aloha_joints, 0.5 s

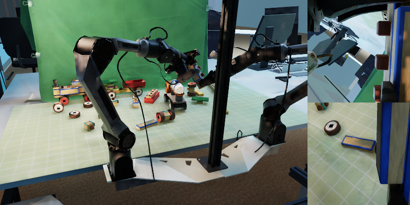R joints 48 45 -31 8 24 6, 168 -94 204, 50 64 -58, 66 -72 -22, 31. L joints -64 69 -53 35 13 103, 197 -39 272, 50 -76 -40, 50 64 -58, 31. Camera -689 424 499, 88 -31 -36, -33 -94 0
[-1.121, 1.210, -0.918, 0.619, 0.234, 1.802, 0.31, 0.841, 0.790, -0.536, 0.141, 0.415, 0.101, 0.31]

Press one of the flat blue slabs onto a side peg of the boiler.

[-1.124, 1.196, -0.909, 0.601, 0.234, 1.824, 0.19, 0.831, 0.795, -0.538, 0.137, 0.424, 0.106, 0.19]
